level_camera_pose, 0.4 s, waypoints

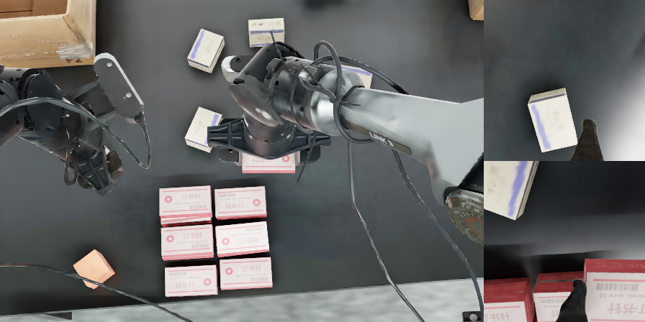R 5 766 254, -1 100 0, 100 1 -1, 67. L -205 746 252, 13 99 7, 53 -1 -85, 54. Camera 853, -4 95 31, 100 4 0
R501692314499600500600501499067 L449687313513599507553499415054

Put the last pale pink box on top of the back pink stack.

R490691302499600500600501507061 L434686319511599511570500429054
